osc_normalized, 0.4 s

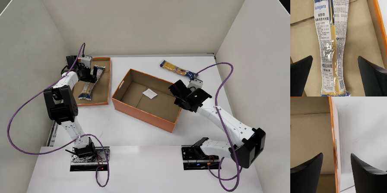R 235 -215 178, 60 -28 -75, -47 -88 -4, 51. L 483 365 90, 67 -14 -73, -26 -96 -5, 85. Camera -165 4 933, 51 -1 -86, -2 -100 0

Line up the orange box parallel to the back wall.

[0.005, 0.028, -0.019, -0.032, 0.069, 0.026, -0.21, 0.047, 0.011, 0.002, -0.022, 0.011, 0.026, -1.00]
